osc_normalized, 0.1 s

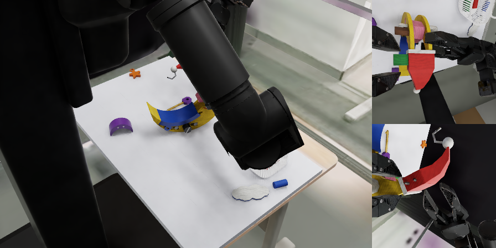R 337 -10 189, 41 90 -15, 84 -31 45, 34. L 349 73 244, -70 -27 -66, -71 28 64, 41. Camera -320 -720 898, 45 58 -68, 79 -61 0

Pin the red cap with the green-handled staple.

[0.000, 0.000, 0.000, 0.000, 0.000, 0.000, 1.00, 0.020, 0.022, 0.014, 0.000, 0.000, 0.000, 0.22]
